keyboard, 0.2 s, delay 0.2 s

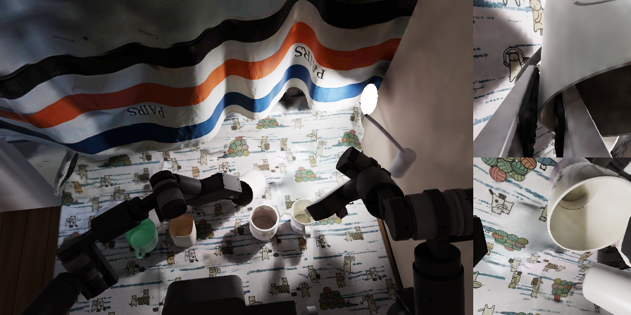R 215 1092 466, -24 94 23, -81 -7 -58, 86. L -35 1125 508, 53 81 23, 83 -55 3, 8. Camera 1233, -2 87 49, 100 2 0

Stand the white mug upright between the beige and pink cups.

R> x1 L> a1 r1 s3 k2 q2 x8
